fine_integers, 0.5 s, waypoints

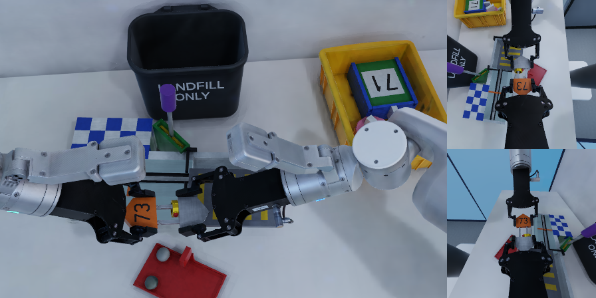R 465 13 144, -5 92 -40, 100 8 5, 46. L 460 76 155, 10 -66 -74, -99 -8 -6, 44. Camera 203 -19 744, 51 -2 -86, -4 -100 0
46465,1273,14415,-14179,-15825,-9869,4577,46012,7565,15550,18747,-17729,7834,4360

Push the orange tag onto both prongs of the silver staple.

46459,1270,14410,-14175,-15834,-9861,14,45975,6820,15383,18682,-17683,7864,0
